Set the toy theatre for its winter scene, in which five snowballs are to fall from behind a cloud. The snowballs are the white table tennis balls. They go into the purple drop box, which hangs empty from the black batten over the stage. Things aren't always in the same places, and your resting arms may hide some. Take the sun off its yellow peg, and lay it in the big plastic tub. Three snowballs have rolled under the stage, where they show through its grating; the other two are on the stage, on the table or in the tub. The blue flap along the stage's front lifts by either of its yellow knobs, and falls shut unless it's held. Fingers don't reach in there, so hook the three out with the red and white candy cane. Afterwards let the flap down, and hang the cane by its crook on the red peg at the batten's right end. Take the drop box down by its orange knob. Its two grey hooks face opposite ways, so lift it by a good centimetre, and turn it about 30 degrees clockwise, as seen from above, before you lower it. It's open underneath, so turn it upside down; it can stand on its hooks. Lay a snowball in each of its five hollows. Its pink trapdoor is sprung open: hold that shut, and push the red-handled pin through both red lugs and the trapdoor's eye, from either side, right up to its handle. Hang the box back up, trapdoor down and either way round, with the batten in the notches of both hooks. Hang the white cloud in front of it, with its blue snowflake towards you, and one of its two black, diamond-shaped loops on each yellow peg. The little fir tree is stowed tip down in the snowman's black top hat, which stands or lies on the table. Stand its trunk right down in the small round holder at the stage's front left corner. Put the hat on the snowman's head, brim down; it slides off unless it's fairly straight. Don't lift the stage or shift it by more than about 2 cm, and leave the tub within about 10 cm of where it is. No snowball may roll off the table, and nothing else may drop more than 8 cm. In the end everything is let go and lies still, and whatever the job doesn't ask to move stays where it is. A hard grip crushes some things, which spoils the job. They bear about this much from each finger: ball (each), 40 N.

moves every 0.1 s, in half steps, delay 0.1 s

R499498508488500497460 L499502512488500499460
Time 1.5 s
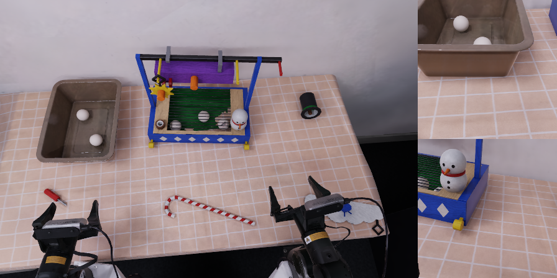C564 R560672299482527595597488522101 L416677285493538592600502507101

R497496518476500494460 L498504524476498498460
R496490528466500493460 L495498540466498497465
R495484534462500493475 L496488550464498497485
R493484536459500491488 L496488554462498495495
R495488534455500488500 L496492554460498495500
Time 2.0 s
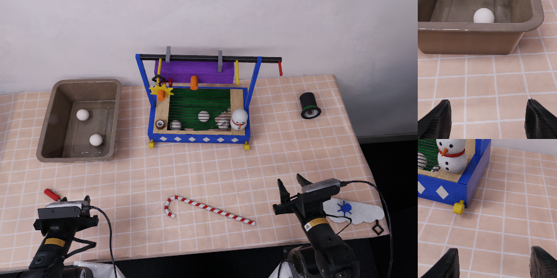C564 R559673302484544588597489524045 L415680288493556582600502507051

R495492532453500488500 L511488557471496486500
R494494530453500488500 L525486560484494475500
R489508511459492487500 L542480556503492466500
R484520495463482485500 L552474552517492461500
R478534472469470483500 L558464553525488458500
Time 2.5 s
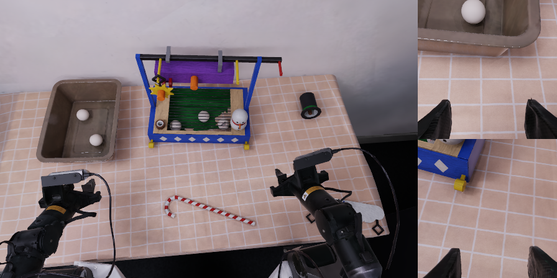C564 R557671308487573567595490529042 L419678299499571571599490510051

R471540460473462484500 L558460555528486456500
R468542453477458484500 L558460553526486454500
R466546451477456484500 L558460551524488452500
R468550447477456484500 L558460549522488452500
R468552445475456484500 L558460549520488449500
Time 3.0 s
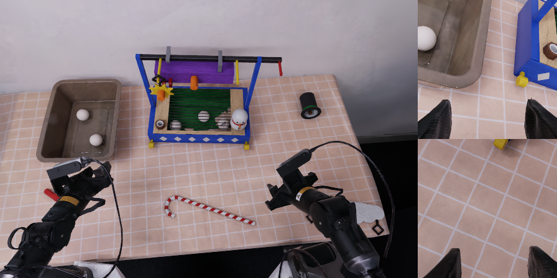C564 R552678300481584550583486554042 L431672309513556582590460514051

R468552445475456484500 L556458549518488449500
R470552445477458484500 L556456549518488449500
R470550445477458484500 L556454549518490449500
R472550444477458484500 L558454549516490449500
R474550446477456484500 L558454549516490447500
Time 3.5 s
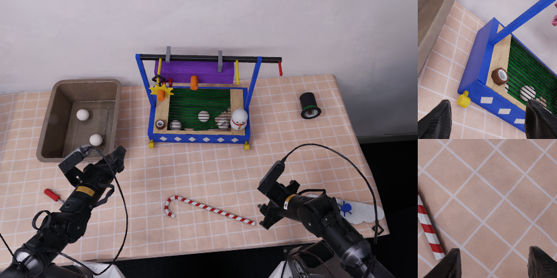C564 R544688290478593530562489578042 L442668318522543588571431516051

R474550446477456484500 L560452549516490449500
R474548446477456484500 L558454549516488449500
R472548446479458484500 L558454549516486449500
R481532462487472491500 L556454547516486449500
R489516483494486496500 L554454546516486451500
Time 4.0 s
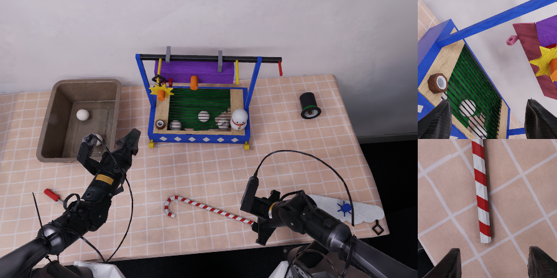C564 R539697280482598509535497594042 L455661327527527593542410513051

R496506496 L538466531513490465500
R498504500 L534468529513490469500
R498504500 L534472527512490471500
L534472527512490471500
L522476520510492479500
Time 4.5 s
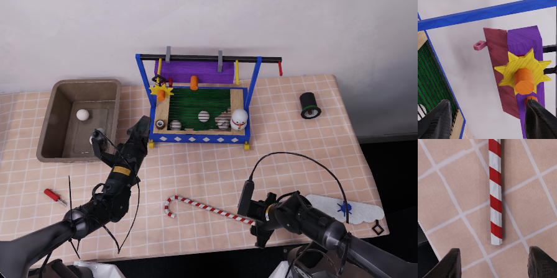C564 R538698279483598508532498595042 L462657333525515596521403509051

L519478516509494483500
L519480514509496483500
L521482514509496483500
L519482514509496485500
L519482512507496487500
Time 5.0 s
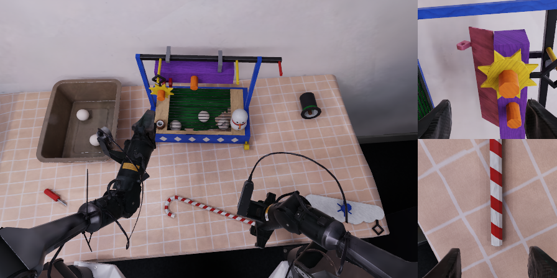C564 R538698279483598507531498595042 L467654337521506597508400505051

L517482511507494487500
L517484511507494487500
L513486509507496491500
L508488505504498494500
L506490502
